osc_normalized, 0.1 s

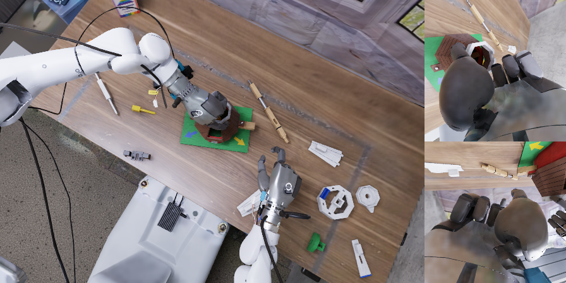R 530 -213 142, 58 46 -67, -80 45 -39, 23, tips -35 -151 236, -34 -181 237, -13 -152 139, 9 -147 136, 26 -157 126. L 584 -11 162, 60 -27 -75, -41 -91 0, 87, tips -46 110 241, -48 213 240, -12 143 142, 9 141 144, 23 151 131. Camera 318 -134 956, 20 11 -97, 48 -88 0

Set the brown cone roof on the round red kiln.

[0.000, 0.000, 0.000, 0.000, 0.000, 0.000, 0.53, 0.000, 0.000, 0.000, 0.000, 0.000, 0.000, 0.000, 0.000, 0.000, 0.000, 0.000, 0.000, 0.000, 0.000, 0.000, 0.006, 0.004, -0.002, 0.003, -0.002, 0.004, -0.93, 0.000, 0.000, 0.000, 0.000, 0.000, 0.000, 0.000, 0.000, 0.000, 0.000, 0.000, 0.000, 0.000, 0.000, 0.000]
